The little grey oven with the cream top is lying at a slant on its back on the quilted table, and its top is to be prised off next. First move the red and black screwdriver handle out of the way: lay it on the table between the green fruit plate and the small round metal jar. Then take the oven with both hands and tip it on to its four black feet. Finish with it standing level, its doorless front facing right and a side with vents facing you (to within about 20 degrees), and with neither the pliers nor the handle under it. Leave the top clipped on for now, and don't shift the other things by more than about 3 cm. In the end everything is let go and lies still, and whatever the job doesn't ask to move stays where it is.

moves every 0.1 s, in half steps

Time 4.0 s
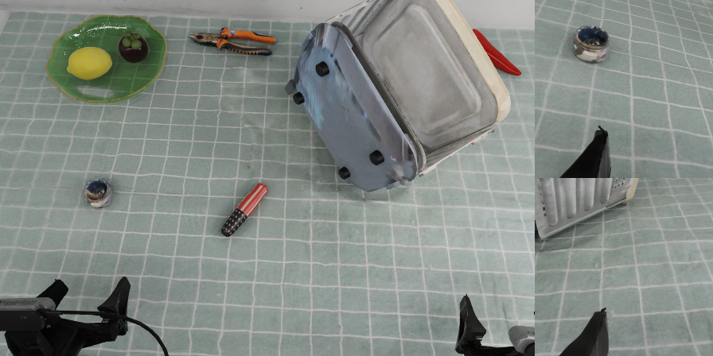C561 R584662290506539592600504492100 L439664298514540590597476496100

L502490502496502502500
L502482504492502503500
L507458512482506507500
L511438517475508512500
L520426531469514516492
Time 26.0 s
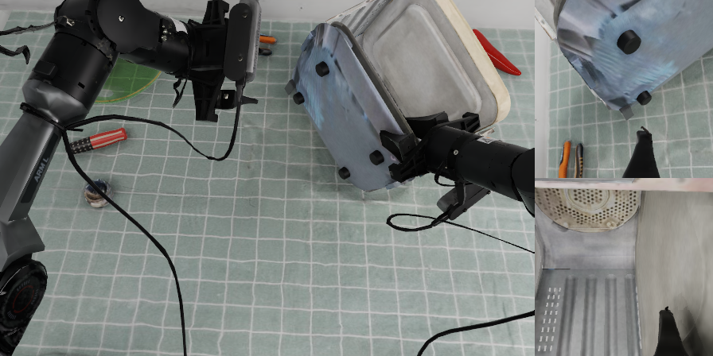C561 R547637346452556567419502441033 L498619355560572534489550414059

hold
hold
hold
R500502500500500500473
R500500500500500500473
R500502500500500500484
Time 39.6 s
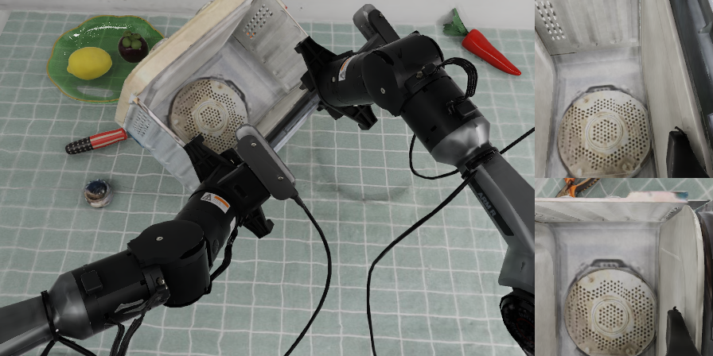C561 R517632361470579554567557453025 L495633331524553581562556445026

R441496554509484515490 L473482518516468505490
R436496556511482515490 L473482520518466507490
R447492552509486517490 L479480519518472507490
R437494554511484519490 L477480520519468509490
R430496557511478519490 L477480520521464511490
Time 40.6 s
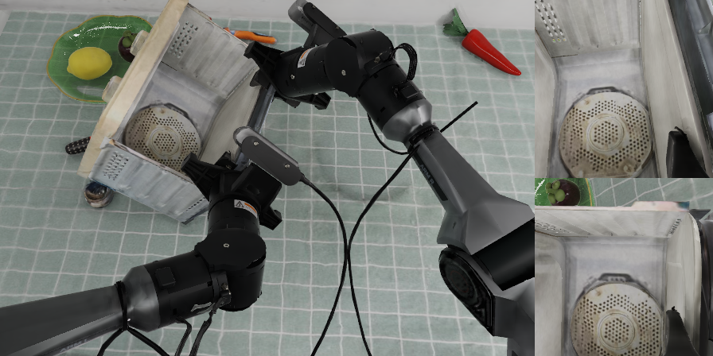C561 R501641370451574547577562482027 L491640333493554584576557469026

R527534522514508527490 L552522501523502517490
R533526518514510525490 L554518497525504514490
R535530516513508519490 L556524494523502511490
R539534514513508515490 L560530494521502509490
R541538509513506513490 L562538492518502507490
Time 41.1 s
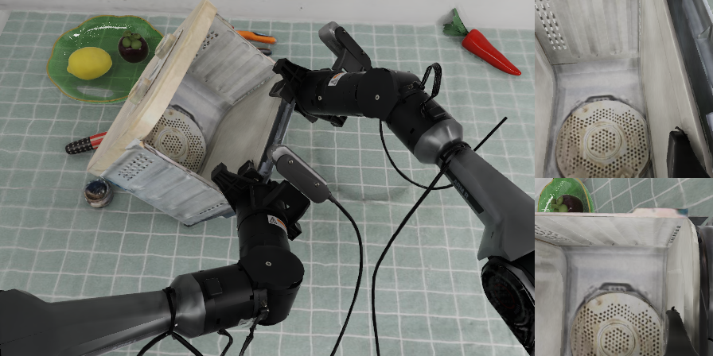C561 R507645369446566552569570483027 L497644333491550586570565470025

R545546507511506511490 L565546490516504505490
R549552507509506511490 L567552490512506503490
R552558505507506512490 L569558487510508503490
R552562503503506510514 L569564485498510506518
R552566499497508508508 L567570484487512511518
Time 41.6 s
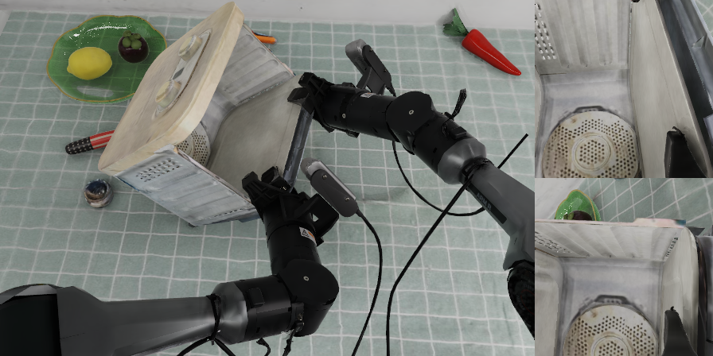C561 R517650371443555561565575493032 L510646331495547588563570466034

R550570495488510507507 L559576480475510510520
R524576470464516524500 L513614483463488514507
R505582456454516531507 L495650482453476519509
R485568453456512533507 L481650487463472516507
R483570449456512533500 L479654485463470518500
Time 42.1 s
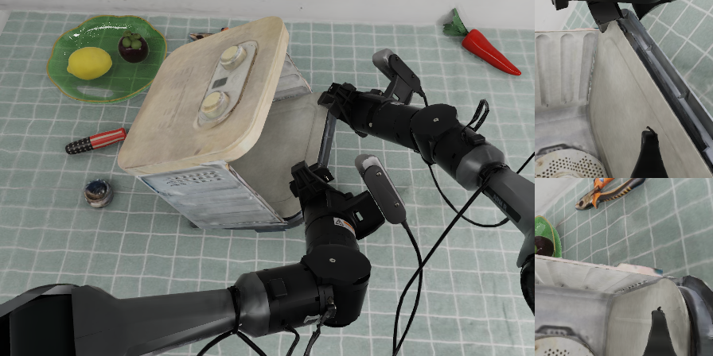C561 R530657373452558565571570490042 L522646328505560580552566446053

R475556454460510533506 L471640490473468516505
R483566451458510537506 L477650487475472522500
R477558453460510537500 L469642490481470519500
R485570449456512539500 L473652488482472527500
R475562452458510539505 L465642490483470523500
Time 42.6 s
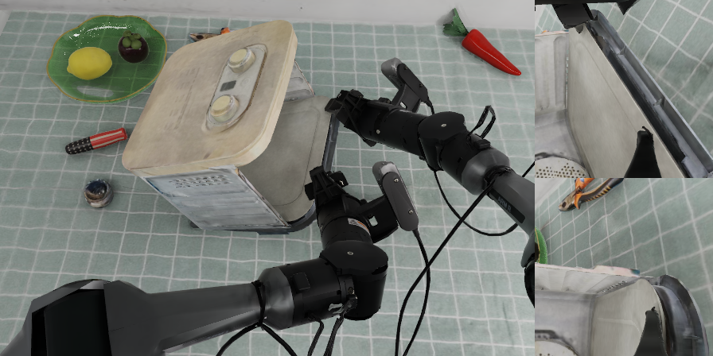C561 R534661372453560564570570486048 L527652328504566575544566439058

R485578449453510541505 L469648486484476529500
R477568451456510539500 L463640484485474523500
R479578449453510541500 L469648482486478529500
R469570450455508541500 L463638484488474525500
R469578450453508541500 L465646482490480529500
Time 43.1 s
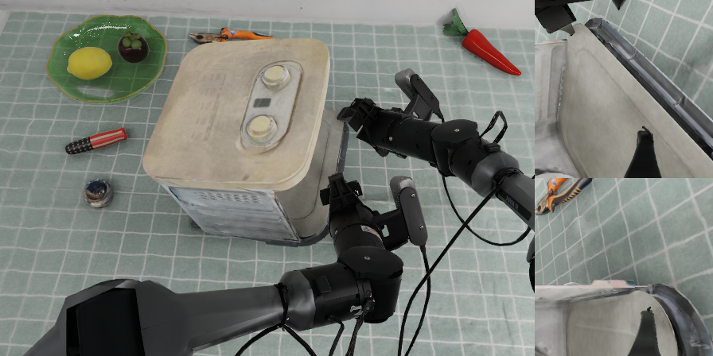C561 R540667371454563562568570479052 L531658327503568573531569435058

R463566450457508541500 L457638485490476525500
R463568450457510541500 L459642485492478527500
R461562450457510541500 L453632491493476522500
R461566450457510541505 L449632493494476524505
R461566450457510541505 L448632495494476524505
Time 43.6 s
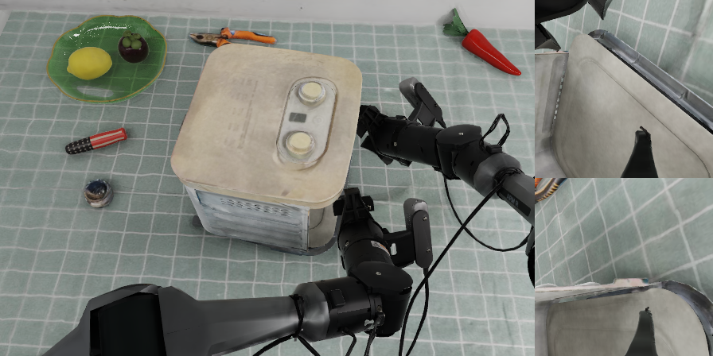C561 R542673370454566559567570474055 L534664324503569572517571432061

R459564451457510541500 L448632495494476524500
R457558453459510541500 L446628498495474522500
R455554453459510541500 L442624500495474520500
R455552453461510541500 L438622502497472520500
R455552453461510541500 L440624498495474520500
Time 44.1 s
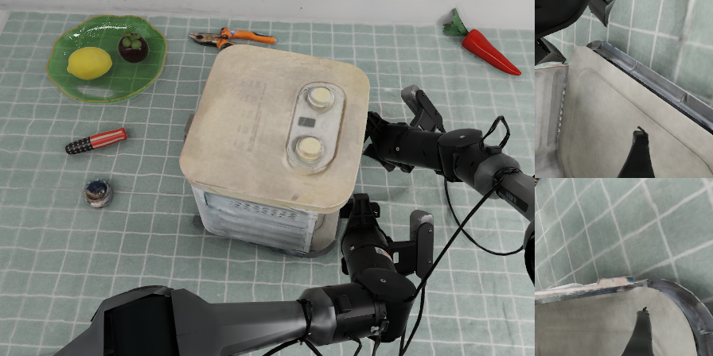C561 R544677369453568556566569471056 L536667324503568573506573432062

R455552455461510541500 L440630496493474522500
R453546455461510541500 L438628496493472518500
R451540455463510541500 L436622496493470516500
R449532457465510540500 L436616496495466512500
R449530457466510538500 L436616496495466512500
